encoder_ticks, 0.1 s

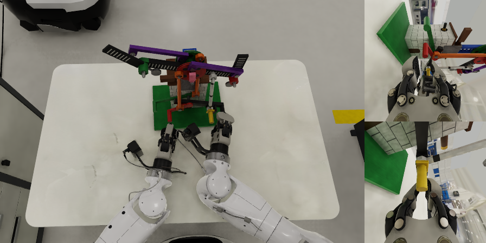R joints 110 82 -146 -72 -148 26 60, 546 -106 78, 97 -24 -8, 0 -31 95, 14. L joints 81 -68 -41 -85 -22 -13 31, 512 72 80, 97 -24 0, 0 0 100, 27. Camera 186 53 897, 39 -2 -92, -6 -100 0
3298,2981,387,1229,366,2341,2729,14,2971,1271,1586,1083,1800,1895,2398,27

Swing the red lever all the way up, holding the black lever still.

3295,2981,385,1230,370,2339,2726,7,2960,1264,1584,1099,1796,1895,2390,27
